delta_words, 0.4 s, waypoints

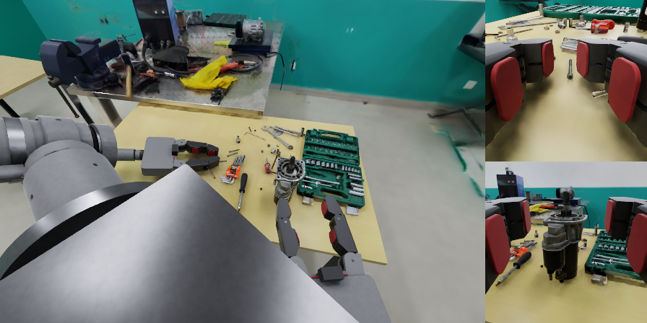R 161 488 281, -6 -4 100, 100 0 6, 106. L -115 659 617, 97 21 16, 15 5 -99, 39. Base. Head 46 48. Camera 690, 0 75 67, 100 0 0

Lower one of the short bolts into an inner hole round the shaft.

R right 1 tipaway 0 close 1 L right 3 down 6 cw 1 open 10 B500500500 E499500
